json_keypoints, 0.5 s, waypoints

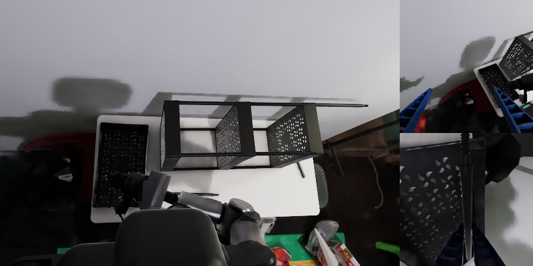R 278 120 93, 27 50 -82, 12 83 54, 12. L 243 420 545, 77 -30 -56, -37 -93 -2, 101. Camera 147 1 1196, 26 -18 -95, -3 -98 18
{"right": {"points": [245.9, 60.1, 191.9, 276.0, 106.7, 84.4, 280.0, 133.1, 101.7]}, "left": {"points": [150.5, 456.2, 612.5, 220.7, 364.0, 544.5, 265.9, 476.2, 546.5]}}

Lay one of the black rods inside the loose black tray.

{"right": {"points": [276.0, 80.3, 180.1, 310.3, 119.3, 71.5, 311.0, 137.3, 80.0]}}
